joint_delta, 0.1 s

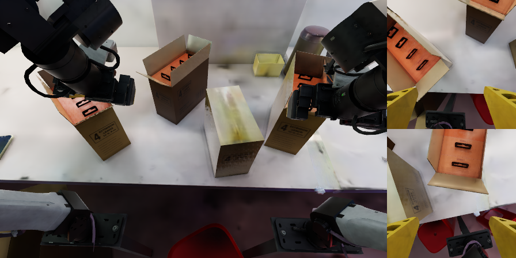R joints 31 59 77 -86 21 38, 189 -265 276, 49 -13 -86, -20 -98 3, 94. L joints -38 72 90 -87 -24 -31, 226 219 298, 50 13 -86, -1 -99 -15, 89. Camera -85 3 563, 63 3 -78, 3 -100 -1

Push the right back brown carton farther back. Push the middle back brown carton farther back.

R591447407530625651489 L406489428515386319492
